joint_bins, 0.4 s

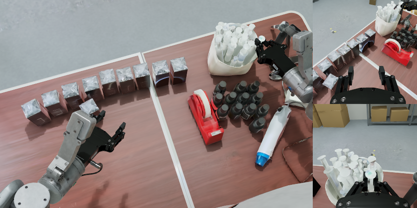R joints -7 21 10 -77 20 -1 24, 512 -383 171, 96 16 -24, 15 -99 -7, 11. L joints -9 68 46 -126 -52 16 2, 375 95 277, 59 -66 -46, -75 -66 0, 50. Camera 144 56 1012, 31 -10 -94, -31 -95 0

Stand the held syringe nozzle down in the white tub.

130 123 127 146 126 99 132 0 128 128 128 128 128 128 128 183
